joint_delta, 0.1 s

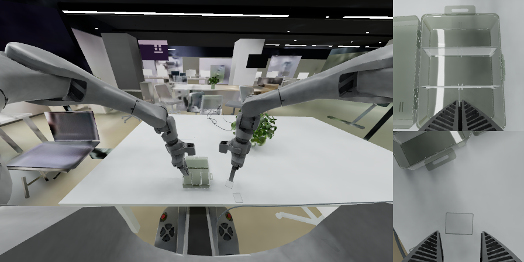R joints 30 -43 -130 -112 95 -63 4, 169 -193 78, -1 0 -100, 89 -46 0, 52. L joints -24 36 131 -108 -64 36 -28, 197 64 54, -1 -25 -97, -100 2 0, 1. Base. Camera -240 24 601, 87 -2 -50, -2 -100 2

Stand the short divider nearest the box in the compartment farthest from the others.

R500500500500500500500499 L506498501503501498503499 B500500500
